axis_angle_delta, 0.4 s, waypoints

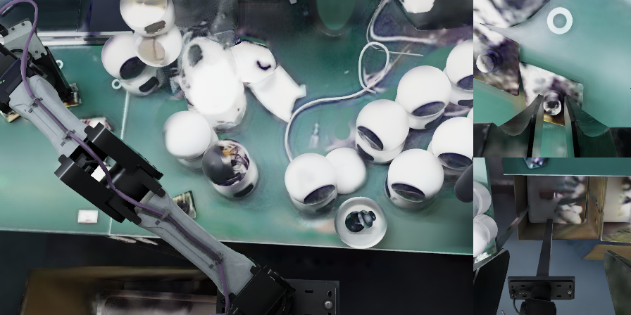R 279 -391 311, 49 -1 -87, -2 -100 0, 87. L 388 779 22, 48 22 -85, 42 -91 -1, 19. Camera -2 215 1060, 23 19 -95, 4 -98 -18

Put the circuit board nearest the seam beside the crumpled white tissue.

right position: 0.0 0.0 0.0
left position: -2.8 -2.5 5.1; rotation: 0.60 -0.35 -0.72 6.8; gripper: 0.0
